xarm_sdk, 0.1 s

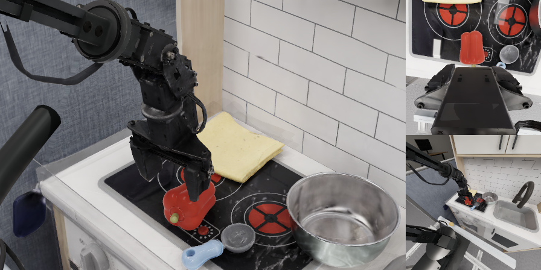R 247 60 83, 16 3 -99, 20 -98 0, 55. Camera -101 -359 512, 56 60 -57, 73 -68 0
arm.set_servo_cartesian([247.1, 60.2, 83.0, 179.7, -9.3, 11.3])
arm.set_gripper_position(839)

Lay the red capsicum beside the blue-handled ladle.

arm.set_servo_cartesian([243.8, 61.7, 93.1, 179.7, -10.5, 11.7])
arm.set_gripper_position(850)
